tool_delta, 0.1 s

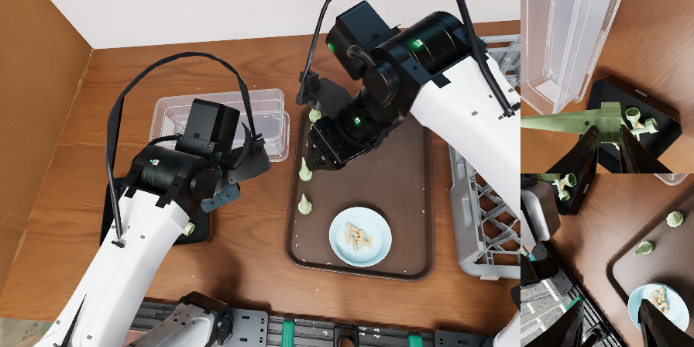R 0 498 228, -52 85 -8, 68 47 56, 38. L -193 555 241, -19 88 42, 32 47 -83, 14. Camera 754, -18 91 39, 98 19 0

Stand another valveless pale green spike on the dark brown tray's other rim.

R509485483520501504501 L539518473533500536494
